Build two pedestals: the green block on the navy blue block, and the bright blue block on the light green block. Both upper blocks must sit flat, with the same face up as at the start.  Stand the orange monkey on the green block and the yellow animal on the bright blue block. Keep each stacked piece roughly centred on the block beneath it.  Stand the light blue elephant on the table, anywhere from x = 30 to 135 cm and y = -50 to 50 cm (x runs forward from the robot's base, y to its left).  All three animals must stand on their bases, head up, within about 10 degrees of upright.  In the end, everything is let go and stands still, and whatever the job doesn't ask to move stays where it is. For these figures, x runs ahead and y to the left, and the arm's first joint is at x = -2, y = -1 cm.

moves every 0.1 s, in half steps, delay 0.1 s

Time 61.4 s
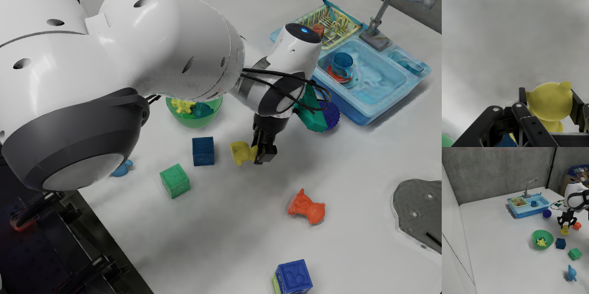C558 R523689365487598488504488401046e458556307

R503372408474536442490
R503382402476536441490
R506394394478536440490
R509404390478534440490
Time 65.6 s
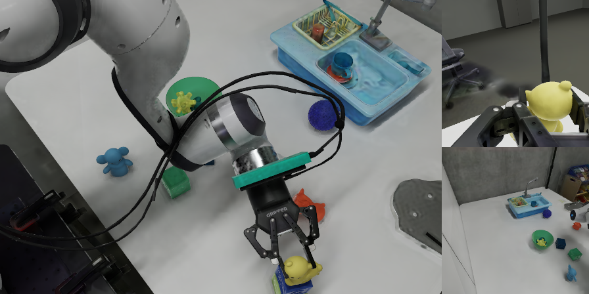C558 R534661287532518407406516470046e444552329

R497500497
R497500497
R497500497
hold
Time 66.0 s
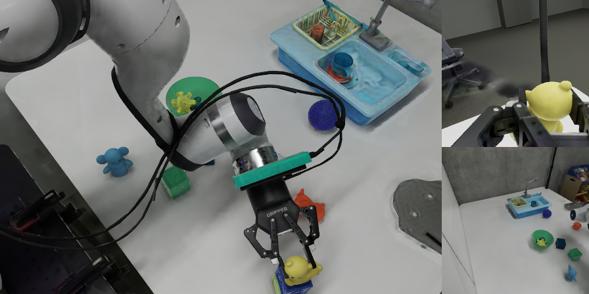C558 R534661287532518407406515470046e444552329

hold
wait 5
R502508504499500503490
R500516506498500505490
R500520504
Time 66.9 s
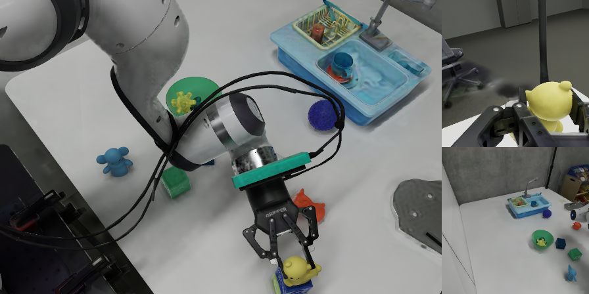C558 R533661287532518407406514470046e444552329

R501520502
R503518497
R503516497
R505516496
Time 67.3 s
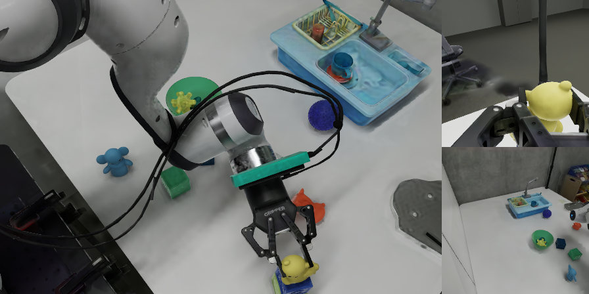C558 R533662287532519407405513470046e444552329

R504514498
R504514498
R504514500
R507510501
R508506503
R507502501
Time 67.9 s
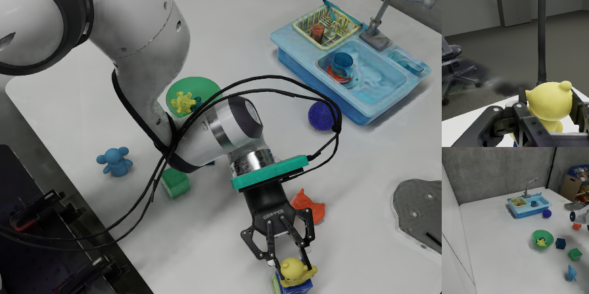C558 R533664287532518407405512470046e445554329

R504500500
R504502500502500499540
R503502501502500499540
R502502499502500499540
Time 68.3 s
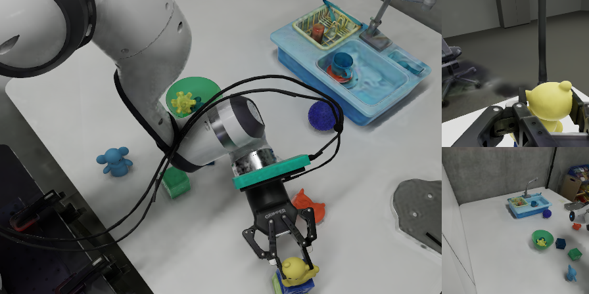C558 R533664287531518407405513471050e445554329

R500502500500498500534
R500500500500498500525
R500500500500498500516
R500498500500498500507
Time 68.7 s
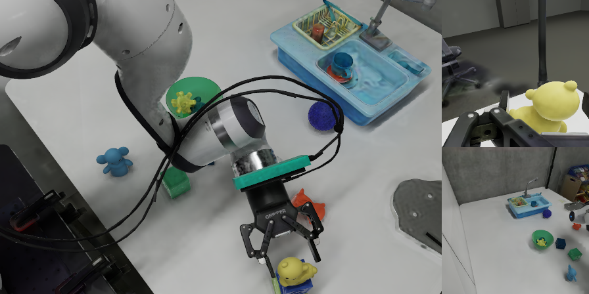C558 R533664287531518407405513471085e445555329

hold
hold
hold
hold
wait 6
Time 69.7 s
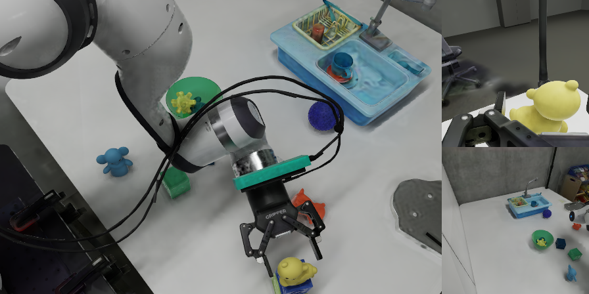C558 R534664287531518407405513471088e445555329

hold
hold
hold
hold
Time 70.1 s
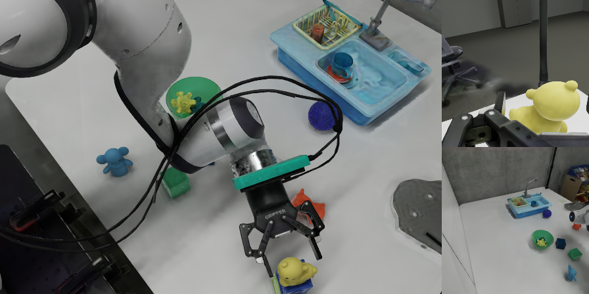C558 R534664287532518407405512470088e445555330

hold
R492494518
R485490538
R471484572504500500500
R458480599506502504500
R429492611521500513500
R405504612533496523500
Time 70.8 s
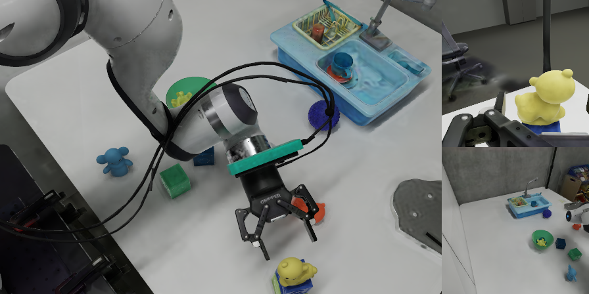C558 R532663297535520409406513467088e442552331

R388510606543492530500
R380512599548492532500
R371512598550492533500
R366516600548492532500
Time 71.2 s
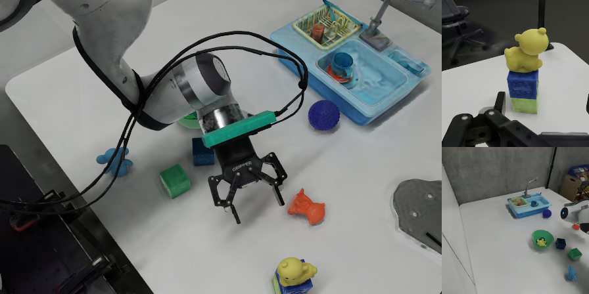C558 R518666315537542417407509464088e436542330

R362520602548490532500
R362524602546490533500
R363528599546490533500
R367530598546490533500
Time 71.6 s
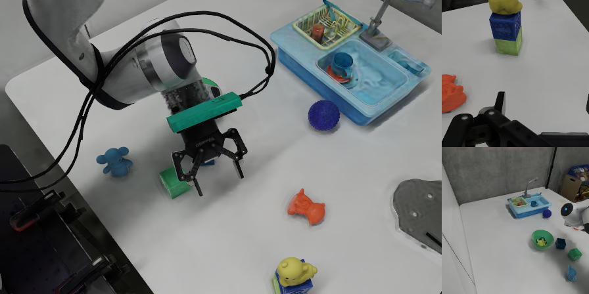C558 R499670333535565433409506459088e430530325

R375534592548490532500
R381534590548488532500
R402536572546488533500
R418536559545490531500
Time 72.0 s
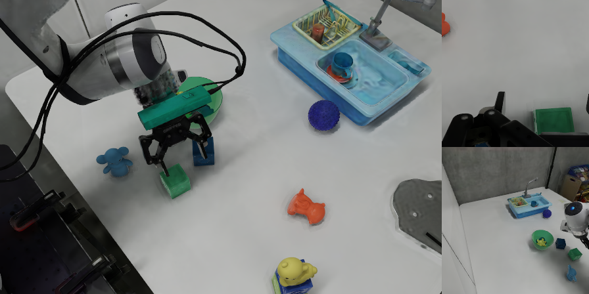C558 R480677349528584454412503453088e427525321

R444536538540492529500
R464536523534492525500
R483532511523496519500
R491530506513498512500
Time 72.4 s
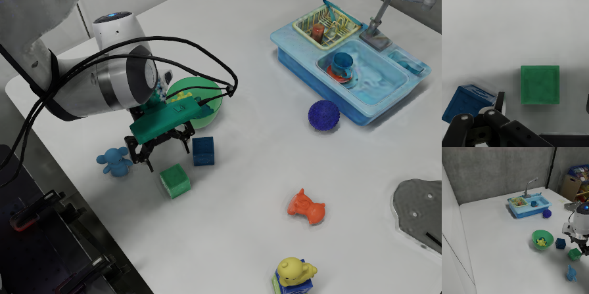C558 R471683354519595473414502449088e429524318

R497522508507498508500
R500518511504498505500
R504514509
R506512509
